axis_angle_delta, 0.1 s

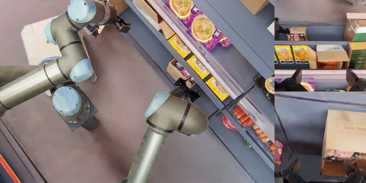R 562 32 -164, 71 -1 -70, -6 100 -7, 87. L 370 375 425, 48 2 -88, -1 100 2, 88. Camera 66 -86 1655, 13 16 -98, 77 -64 0

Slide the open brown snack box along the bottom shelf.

right position: 1.5 0.8 -0.6; rotation: 0.51 -0.82 -0.26 7.3; gripper: 8.8
